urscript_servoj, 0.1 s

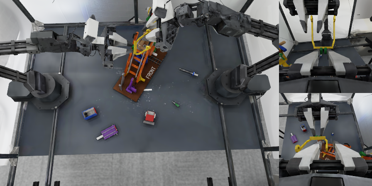R joints -11 -13 -2 1 51 -6, 66 -35 414, 9 79 -61, 100 -7 6, 28. L joints 12 -20 31 76 -13 -68, 41 21 368, -5 -99 -14, -100 6 -6, 18. Camera -319 -13 968, 30 1 -95, -2 -100 -1
servoj([-0.1853, -0.2319, -0.0309, 0.0189, 0.8943, -0.0995]) # right
rq_move(138) # right
servoj([0.2013, -0.3536, 0.5414, 1.3276, -0.2240, -1.1905]) # left
rq_move(182) # left

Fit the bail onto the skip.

servoj([-0.1802, -0.2036, -0.0349, 0.0139, 0.8823, -0.0983]) # right
rq_move(139) # right
rq_move(255) # left
